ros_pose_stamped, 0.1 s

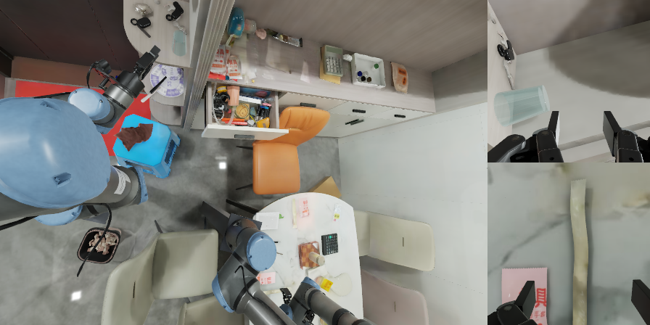R -293 -704 76, 4 -11 -99, -96 -29 -1, 87. L 532 260 392, 97 -23 9, -14 -22 97, 43. Camera 143 60 1086, 19 -30 -94, 29 -89 34
right_pose: {position: {x: -0.2925, y: -0.7036, z: 0.0764}, orientation: {x: 0.803, y: -0.593, z: 0.050, w: 0.033}}
right_gripper: {position: 0.0869}
left_pose: {position: {x: 0.5321, y: 0.2595, z: 0.3920}, orientation: {x: 0.577, y: 0.352, z: 0.525, w: 0.516}}
left_gripper: {position: 0.0435}

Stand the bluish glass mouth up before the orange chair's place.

right_pose: {position: {x: -0.2925, y: -0.7036, z: 0.0764}, orientation: {x: 0.803, y: -0.593, z: 0.050, w: 0.034}}
right_gripper: {position: 0.0876}
left_pose: {position: {x: 0.5454, y: 0.2601, z: 0.3837}, orientation: {x: 0.610, y: 0.272, z: 0.564, w: 0.485}}
left_gripper: {position: 0.0471}
